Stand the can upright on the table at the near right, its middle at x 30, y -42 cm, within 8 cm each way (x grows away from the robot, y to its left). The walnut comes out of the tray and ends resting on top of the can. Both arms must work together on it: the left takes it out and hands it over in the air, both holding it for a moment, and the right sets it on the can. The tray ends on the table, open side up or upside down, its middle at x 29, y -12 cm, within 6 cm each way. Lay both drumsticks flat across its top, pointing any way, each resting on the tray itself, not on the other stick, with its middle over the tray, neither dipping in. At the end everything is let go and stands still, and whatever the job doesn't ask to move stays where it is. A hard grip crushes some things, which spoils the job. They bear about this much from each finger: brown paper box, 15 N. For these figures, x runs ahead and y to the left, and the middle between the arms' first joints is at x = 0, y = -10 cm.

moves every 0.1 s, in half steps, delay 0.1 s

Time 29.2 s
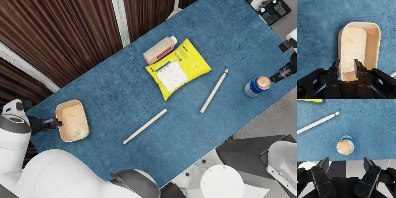C577 R616695320500600501582500558070e672596219 L410732274537592512587461531036e487631216

L480564507508504483500
L478562509508502486500
L476556512509502492500
L478540516508502496500
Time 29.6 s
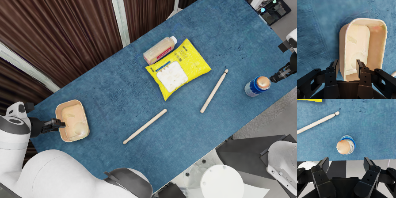C577 R616695320500600500582500558070e672596220 L410740273543590512584456531036e483637216

L481524518510502497500
L483514520510502497500
L484510518510502497500
L484508515510502497473
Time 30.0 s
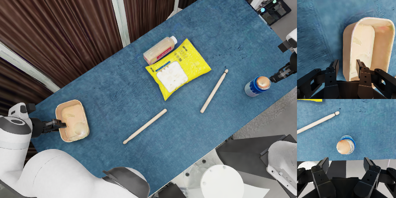C577 R616695320500600500581500558070e672596220 L410742274543590512584456531036e482640216

L485510514510502497473
L485510514510502497476
L485508514508502499485
L486504512507500500494
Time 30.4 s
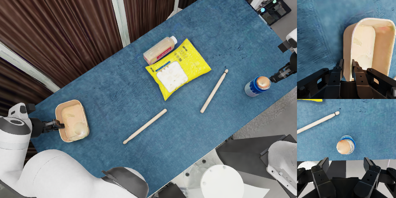C577 R616695320500600500581500558070e672596220 L409744274544589513584454530009e481642216

L489498512
L493492510
L497490508
L500492503
